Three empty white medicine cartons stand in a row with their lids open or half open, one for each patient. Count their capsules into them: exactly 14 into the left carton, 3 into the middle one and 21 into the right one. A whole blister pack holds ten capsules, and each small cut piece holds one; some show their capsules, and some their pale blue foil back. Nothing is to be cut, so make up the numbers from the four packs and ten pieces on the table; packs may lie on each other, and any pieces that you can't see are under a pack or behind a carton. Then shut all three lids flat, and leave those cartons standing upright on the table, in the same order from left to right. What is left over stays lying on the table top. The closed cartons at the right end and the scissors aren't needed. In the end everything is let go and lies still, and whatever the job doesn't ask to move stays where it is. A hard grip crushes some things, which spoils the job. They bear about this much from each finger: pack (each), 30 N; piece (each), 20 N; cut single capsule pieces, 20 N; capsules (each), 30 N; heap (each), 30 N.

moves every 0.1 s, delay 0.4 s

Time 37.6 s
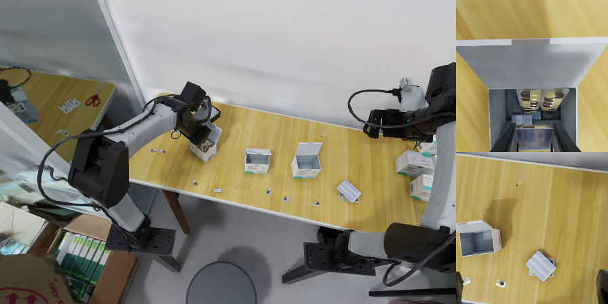C559 R605643352502588547600502493098 L480692377525592529575501434025

L501503501
L501507501
L502516503
L503525503
L502531501
L501530500
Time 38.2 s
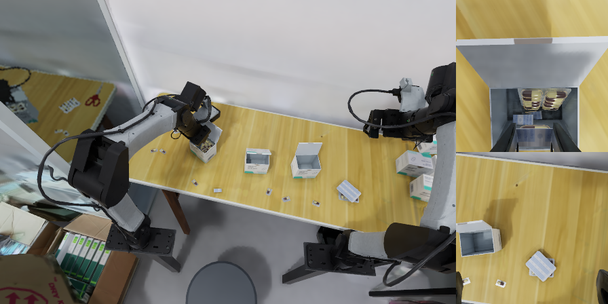C559 R605643352502588547600502493098 L480692377525592529575501434025

L501521501
L501513501
L501508500
L500507498
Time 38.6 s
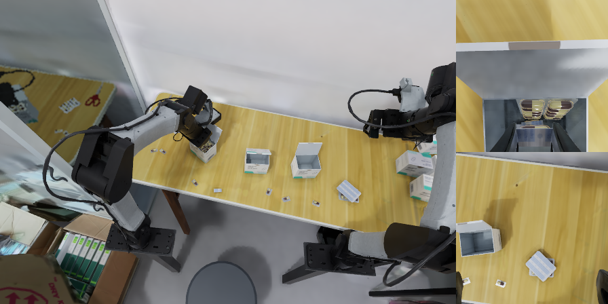C559 R605643352502588547600502493098 L480699378524593529575501434025

L499503496499500500514
L498499495499500500510
L496484493498500500505
L495470490
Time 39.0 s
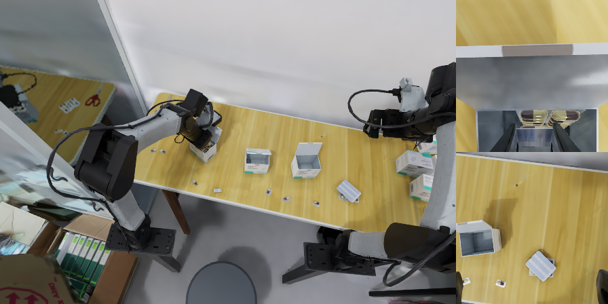C559 R605643352502588547600502493098 L481701379525592530575502434025

L493455481495502504500
L491445473494503506500
L488467453490505510500
L484495435485506514500
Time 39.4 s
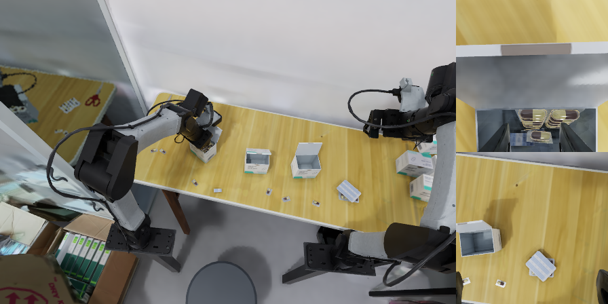C559 R605643352502588547600502493098 L481699378524593529575501433035

L480533424482506516500
L478555425482506516500
L479566435483504515500
L483563448487504512500
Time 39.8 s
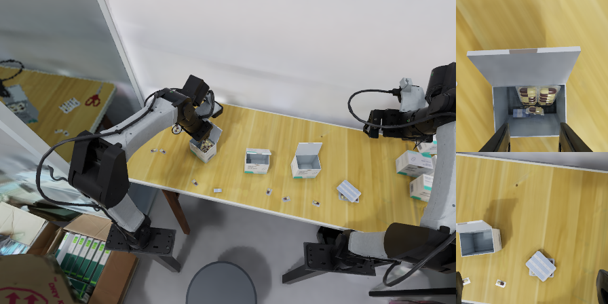C559 R605643352502588547600502493098 L481685371521594526572503431035

L491547470492502508500
L495538482495501506500
L497522493497500504500
L497512495
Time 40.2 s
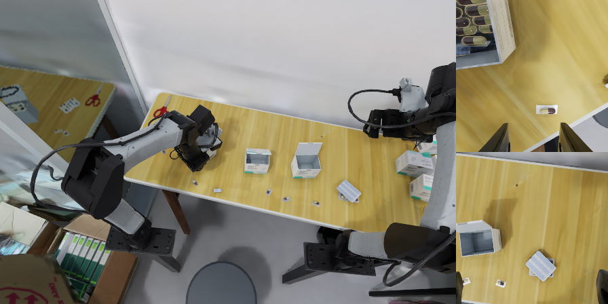C559 R605643352502588547600502493098 L475704349506600505566500424035

L496506495
L495505494
L494505493
L493505492497499502500
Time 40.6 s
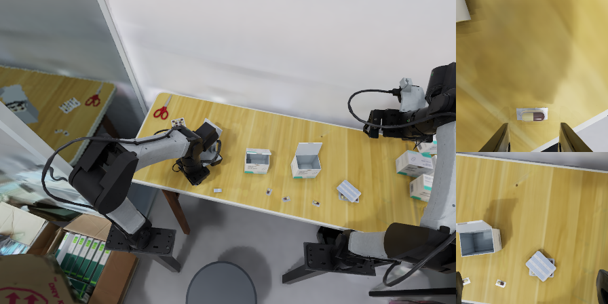C559 R605643352502588547600502493098 L475712346502600502564500423035

L494505492497500502500
L495503494
L497501497
L498501498
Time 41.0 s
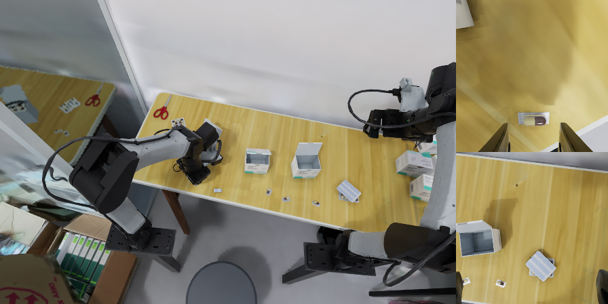C559 R605643352502588547600502493098 L475712346502600502564500423035

L498501498
L499500498
L499500499
hold
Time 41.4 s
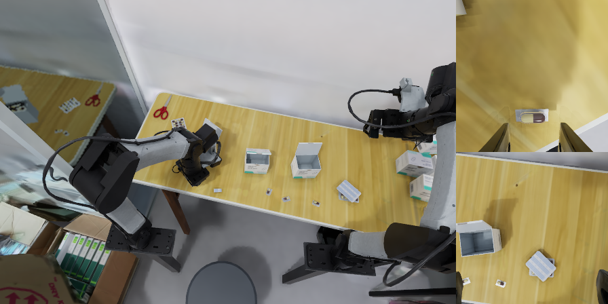C559 R605643352502588547600502493098 L474713345501600501564500423035

hold
hold
hold
L500505502
L500510503501499500500
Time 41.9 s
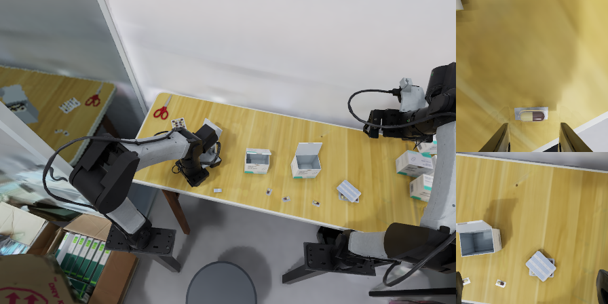C559 R605643352502588547600502493098 L473713344501600500564500423035

L500513503
L500514503
L502510505
L503506506502500498500
L503503506503500498495
L502502506502499498495
L502502505502499498495
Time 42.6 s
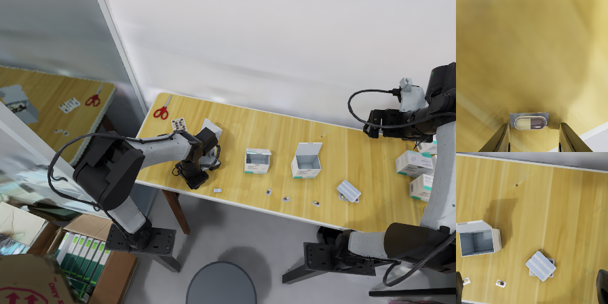C559 R605643352502588547600502493098 L473717343499600499564499423035

L502502505502499499495
L502502504502500499495
L501502504502500499495
L501502503502500499495
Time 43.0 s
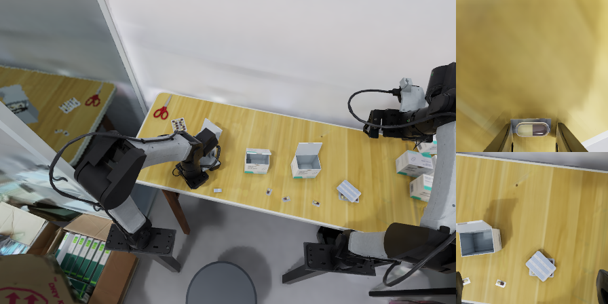C559 R605643352502588547600502493098 L473717344499600499564500424030

L501502503
L501502503
L501502503
L501502503501500499508
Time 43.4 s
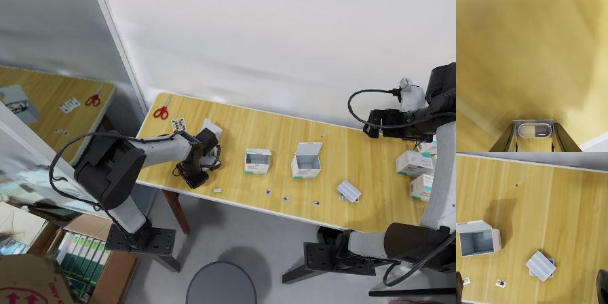C559 R605643352502588547600502493098 L473717344500600500565500424025

L502502503
L501502503
L501502503
L501502503
L501497503
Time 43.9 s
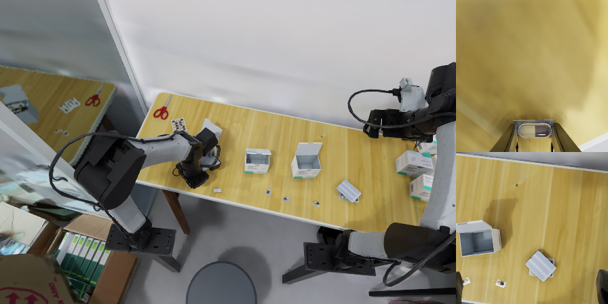C559 R605643352502588547600502493098 L473717344500600500565500424025

L501492503
L501475504502499498500
L502458504503499498500
L503435508505498496500
L503420509507498495500
L501423515507497494500
L499432519507495493500
L500460532508494492500
L505480543510495489500
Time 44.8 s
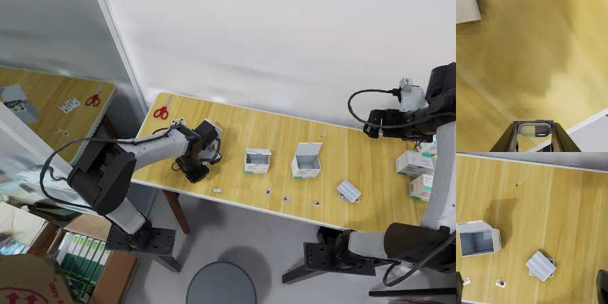C559 R605643352502588547600502493098 L475704348504600506565502424025

L510499552511496487500
L516508561513497485500
L519504555514498486500
L518496545513500487500
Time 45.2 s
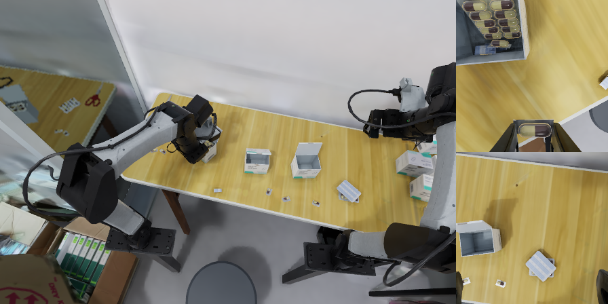C559 R605643352502588547600502493098 L475689358511598515571503430025

L516490528510501491500
L512490516507502493500
L509490509505502495500
L508491507504502496500
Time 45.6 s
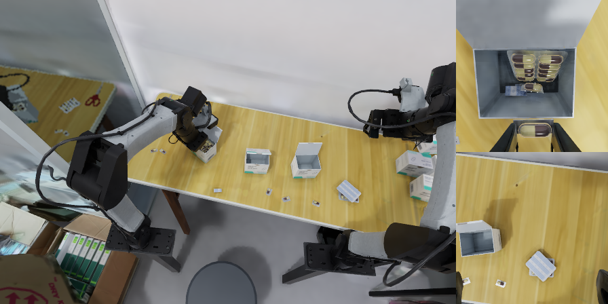C559 R605643352502588547600502493098 L477694373519595524575501434025

L506492505503502497500
L505492504502501497500
L505492503502501498500
L504493503
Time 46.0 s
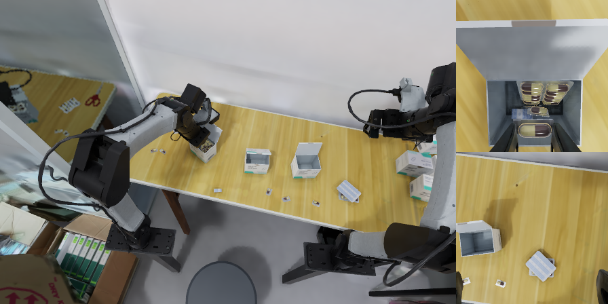C559 R605643352502588547600502493098 L479694376523593528575501434025

L503493504
L503494503
L502495502
L501498500
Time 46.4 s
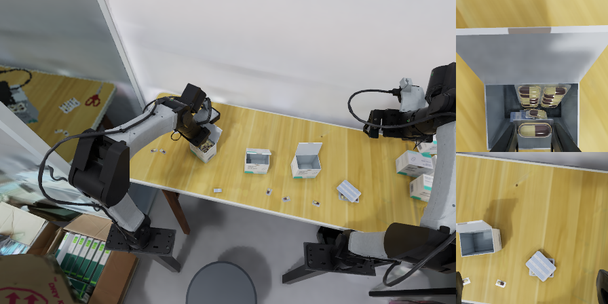C559 R605643352502588547600502493098 L479694376524593528575500434025

hold
hold
L500503500
L500507501
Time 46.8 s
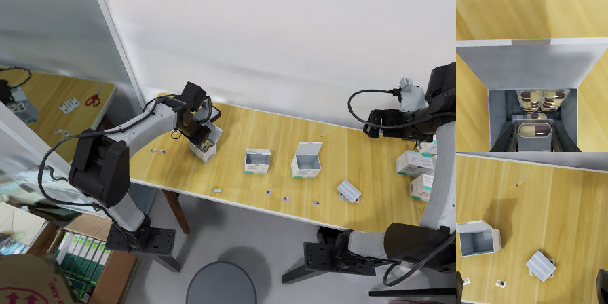C559 R605643352502588547600502493098 L480693377525592529575501434025

L501516502
L501525502
L500532500
L499535499497500501500
L499529498
L499522498
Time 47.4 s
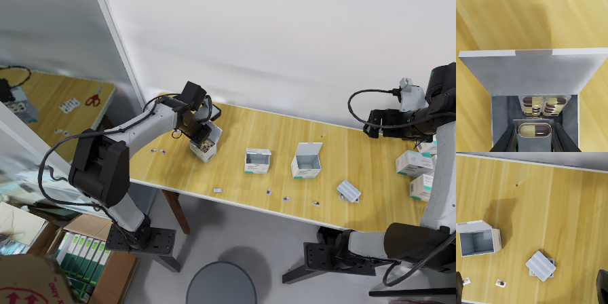C559 R605643352502588547600502493098 L481693378526591532575502434025

L499516497
L498515496
L497511493497500502514
L496506492496500502509
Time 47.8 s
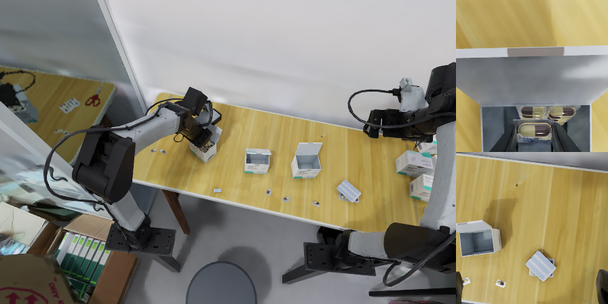C559 R605643352502588547600502493098 L481699379526591531575501434025

L495493490496500502505
L493481489495500502500
L495472492495500504540
L497469494494500504540
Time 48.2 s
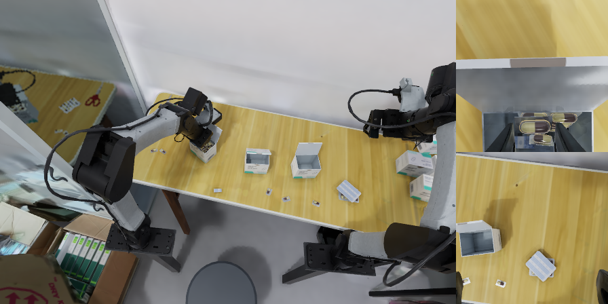C559 R605643352502588547600502493098 L481699380527591532575502434037

L500480497492500506540
L501495498489499509522
L504512501486499511515
L507523503485499512500
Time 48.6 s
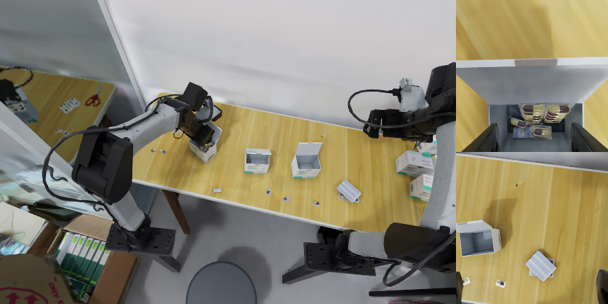C559 R605643352502588547600502493098 L482690380526591531575501433074

L506524504485498511500
L506520505487498510500
L503515503489497509500
L500514499491497508500
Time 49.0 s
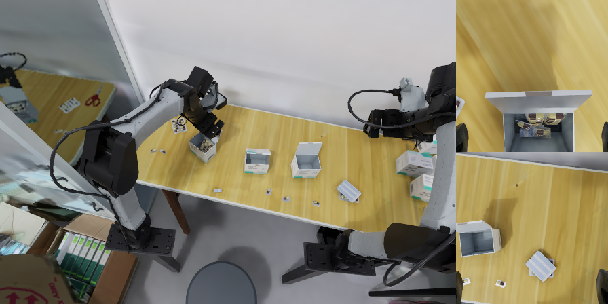C559 R605643352502588547600502493098 L486686385522594526573501432096

L496513493492497507500
L494513491493498506500
L494512491494498505500
L494512493495498505500
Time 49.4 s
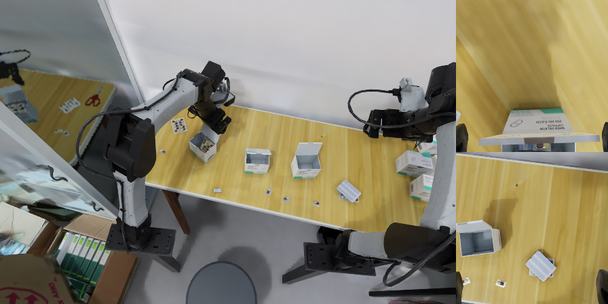C559 R605643352502588547600502493098 L490688389518596520573501432096

L495512494495498504500
L495512494495498504500
L496510495496498504500
L497506496497499503500
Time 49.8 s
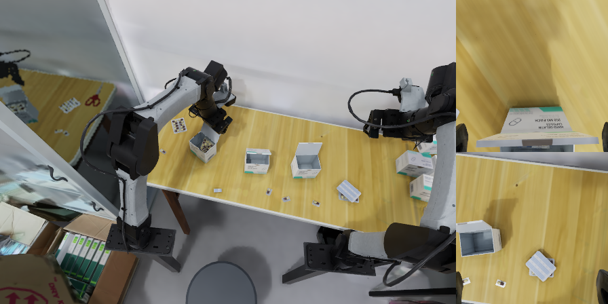C559 R605643352502588547600502493098 L489689388516597518574501432096

L499503498
L499500500
hold
hold
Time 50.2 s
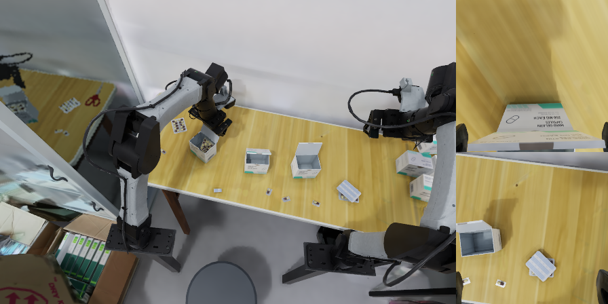C559 R605643352502588547600502493098 L488692387513598514574500433096

hold
L500501500
L500502500
L500502500500500500477
L500502500500500500477
L500502500500500500486
L500502500500500500494
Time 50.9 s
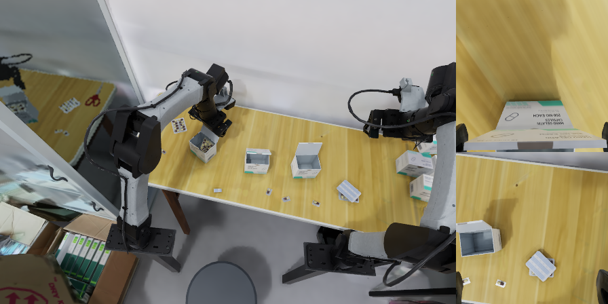C559 R605643352502588547600502493098 L488692387512598514575500433096

L500502500500500500494
L500502500500500500494
L501499503505500496504
L503497506510500492500
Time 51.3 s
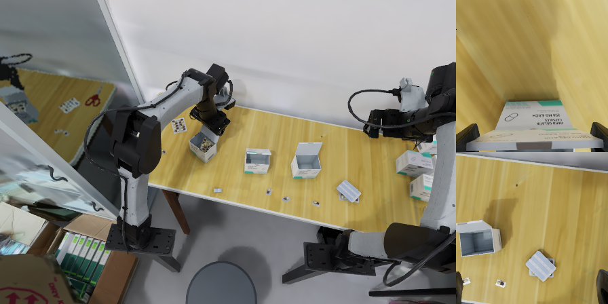C559 R605643352502588547600502493098 L488692387512598514575500433079

L502494504518500486500
L500492501522501481500
L498490500526501478500
L498490501527501477500
L500489502529502476500
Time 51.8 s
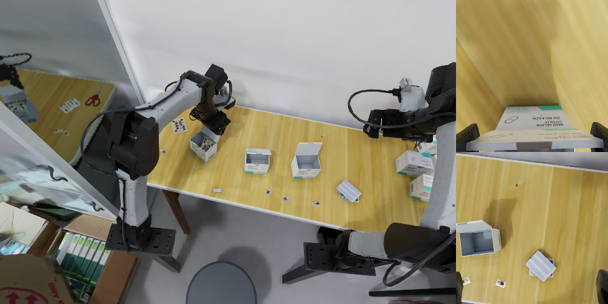C559 R605643352502588547600502493098 L489691387518596521575501433079

L501488502529502476500
L500488501529502476500
L499487499530502476500
L497489497529502477500
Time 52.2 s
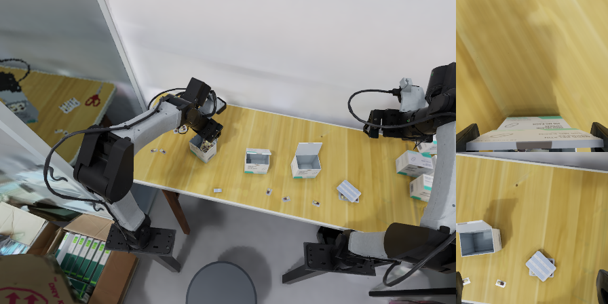C559 R605643352502588547600502493098 L486690384537582543576501435079

L495491494528502478500
L495495494521502482500
L495498494515501487500
L497500496508501492500
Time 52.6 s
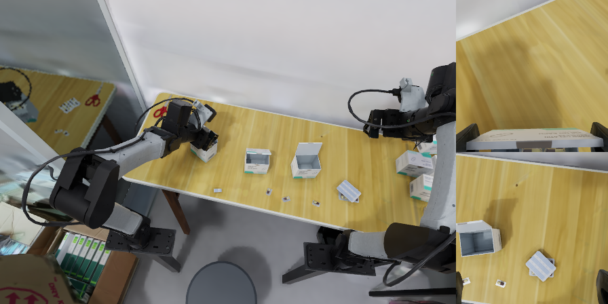C559 R605643352502588547600502493098 L484690382553557562576501434079

L498501497503500496500
L498501497
L498501497
L504488504500500499518
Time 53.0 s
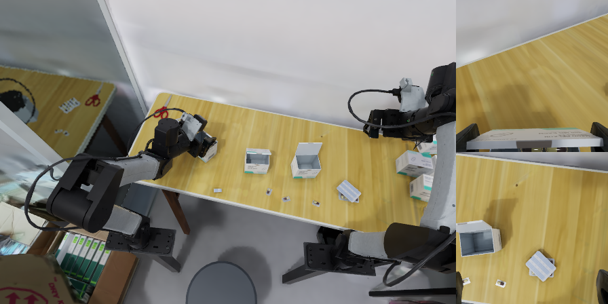C559 R605643352502588547600502493098 L483690381561538570575501434079

L511474512500500498518
L513467516501500498513
L514462518503500498500
L508476510
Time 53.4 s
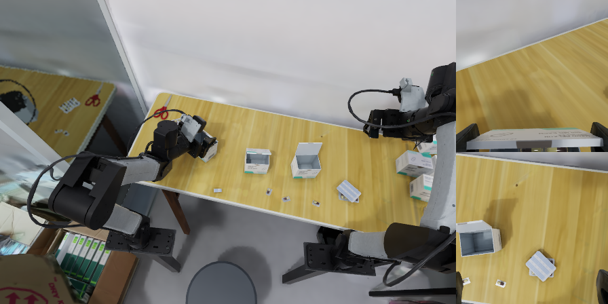C559 R605643352502588547600502493098 L483691381561537570575501434083

L504488504
L501493501501500500460
L501492501502500499460
L502489502503500499476
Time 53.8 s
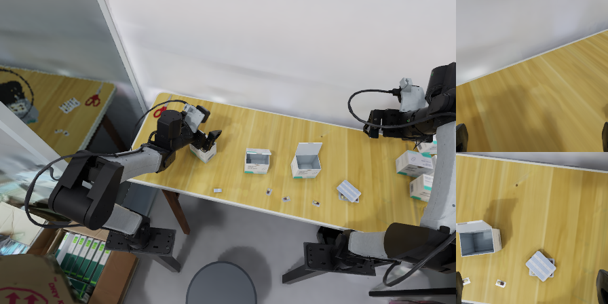C559 R605643352502588547600502493098 L487683386561537570575500434096

L503488502504501498500
L502488502504501499500
L502489502504501499500
L501492501504501499500
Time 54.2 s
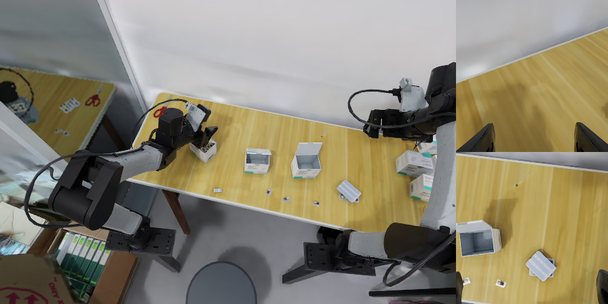C559 R605643352502588547600502493098 L487684385560539570576499435057

L500497499503500499500
L496504495503500499500
L493511491
L489517485
L487519483
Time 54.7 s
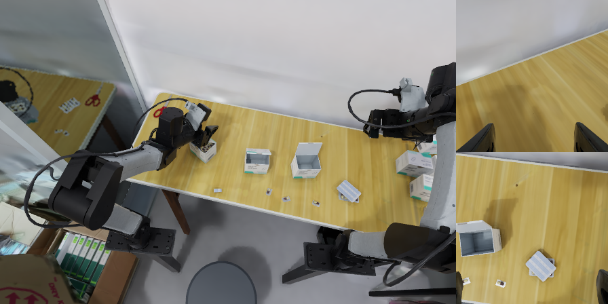C559 R605643352502588547600502493098 L487683386560538570576500435056

L487516483
L486516484
L488519486
L490521487
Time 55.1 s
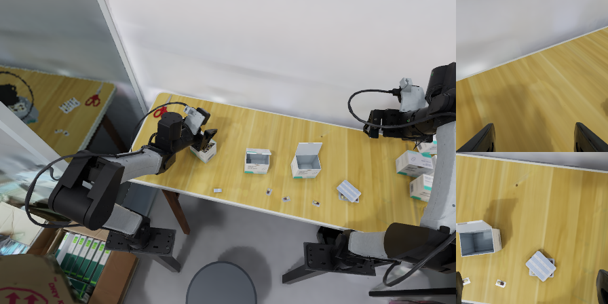C559 R605643352502588547600502493098 L485687383560538570576500435056

L493522491
L494525492
L496521494
L497515495
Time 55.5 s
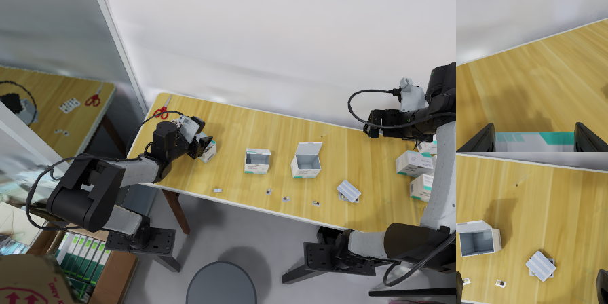C559 R605643352502588547600502493098 L482691379560537571576499435056

L497508497
L497507496
L497507495
L497508494
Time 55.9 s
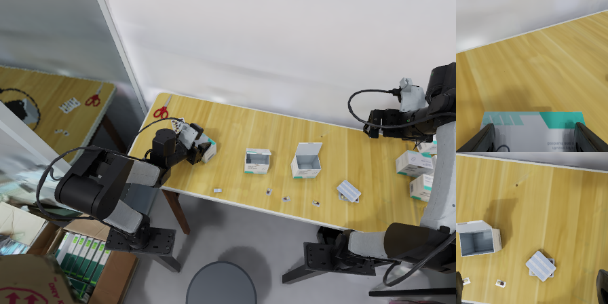C559 R605643352502588547600502493098 L481697378561536571576499435056

L496509493
L496510493
L497509495
L498507497
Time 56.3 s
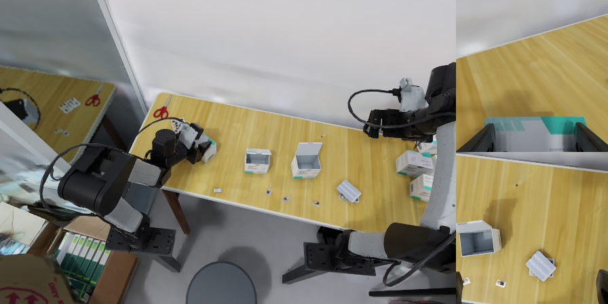C559 R605643352502588547600502493098 L481696379561534571576500435056

L498507497
L498507497
L499507497497500502500
L499507498497500502500
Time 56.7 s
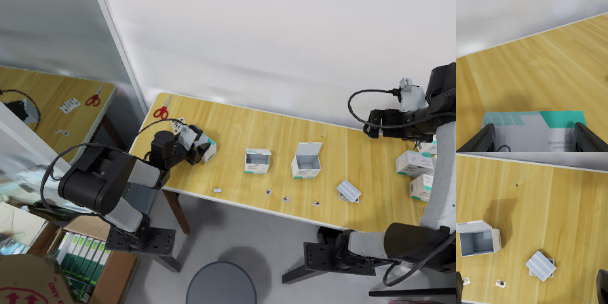C559 R605643352502588547600502493098 L481697378562534571575501434056

L499507498497500501500
L499506498497500501500
L499506498497500501500
L499506498497500501500
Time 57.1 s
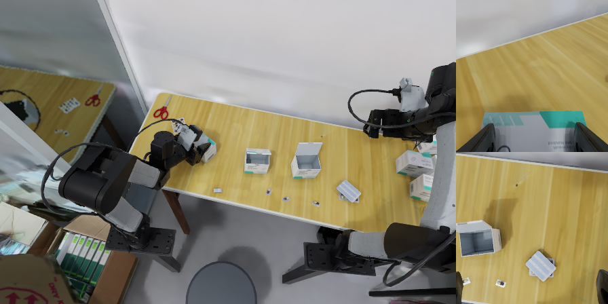C559 R605643352502588547600502493098 L481697378562533571575501434056

L499506498497500501500
L499506498497500501500
L499506498
L499506498
L499506498
L499505498
L499505499
L499504499
L499504499
L499504499
L499504499
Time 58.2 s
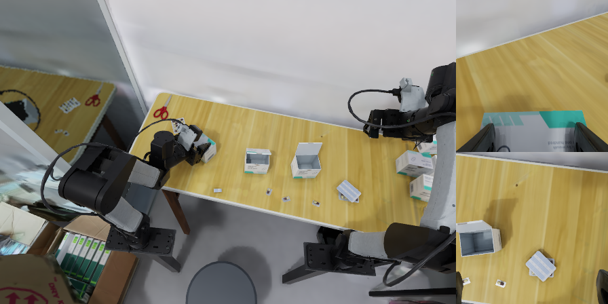C559 R605643352502588547600502493098 L481697378562534571575501434056

L499504499
L499504499
L499504499
L499504499
L499504499
R492505500502500500500 L499498498
R483510500504500500500 L499492499
R462521501508500500500 L492478497496498502500
R447525502513500499500 L486464497493496501500
R436529505517502499500 L472449495488492502500
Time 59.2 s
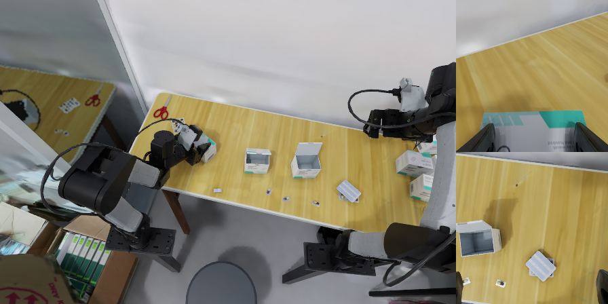C559 R605643352502588547600502493098 L481697378562534570575501434056

R435528510520506500500 L463434496486490502500
R436527516522510501500 L455429494483487504500
R437526519523512502500 L452435487478486505500
R437524520524513503500 L450445481475484506500
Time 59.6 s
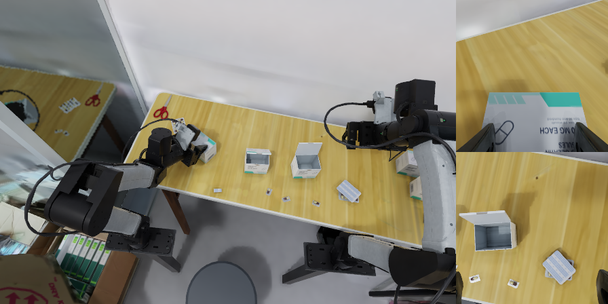C559 R586654349497587550600501503098 L475694374557547567577496437056

R437523520525513504500 L448447478475483507500
R435525520526513504500 L446446479478481509500
R435527519527513505500 L445445481480480510500
R438527518530511506500 L447446483483479511500
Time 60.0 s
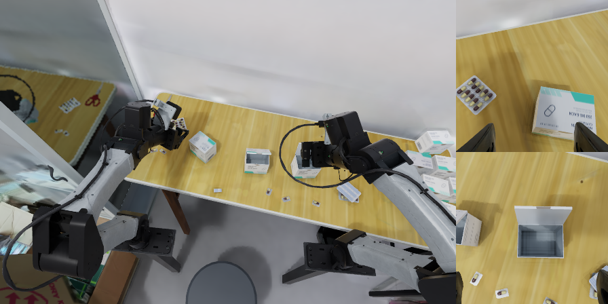C559 R562668349497580561600498507098 L459673374542565564588490453056

R442527517532510507500 L448447484486479512500
R457518516531509508500 L460457489491483511500
R468508514528508508500 L469465493496487509500
R484493513522508509500 L482477499501492506500
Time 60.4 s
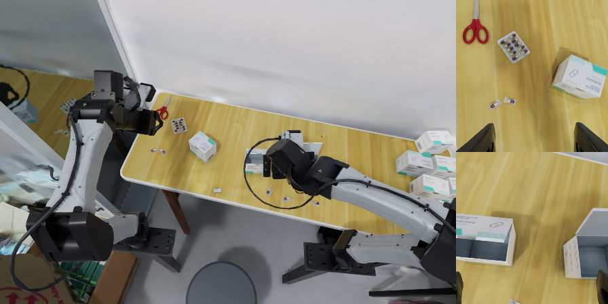C559 R540683351500568573600494505098 L441658368522584550596489475056

R492485510516507508500 L489481506506495504500
R498485507510505506500 L494483513510497503500
R501491503507504503500 L495481519513497503500
R502495501505503501500 L495480522514497503500
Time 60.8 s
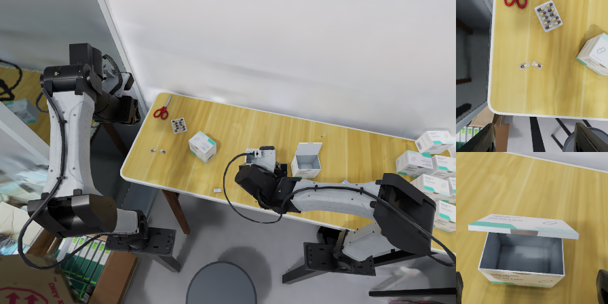C559 R528693353502551586600494501098 L431649361509593536599495490056

R503496501504503500500 L495479523515498503500
R503498500503502500500 L496480523515498502500
R503500499 L497484521513498502500
R502501499 L498488518511499501500
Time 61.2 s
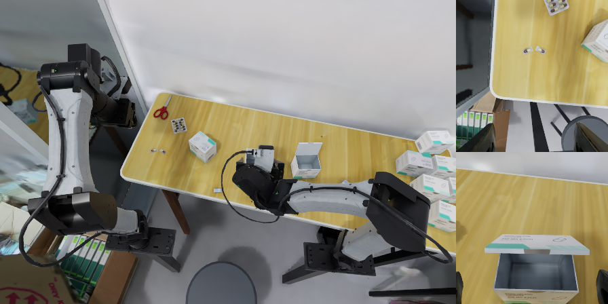C559 R527690355501545589600500499098 L430650359507594532599496491056

L498490514509499501500
L498491510507500501500
L500494506505500501500
L500496502
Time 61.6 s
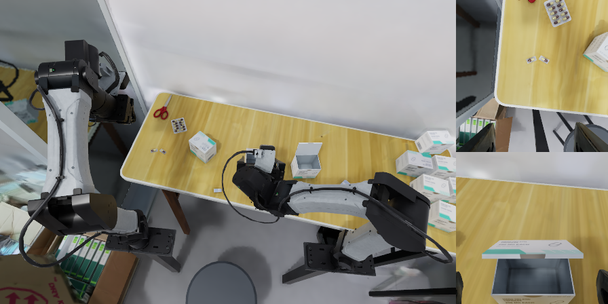C559 R528689355503543590600499497098 L429647362506592539600497492056

hold
hold
L500503499
L500503499
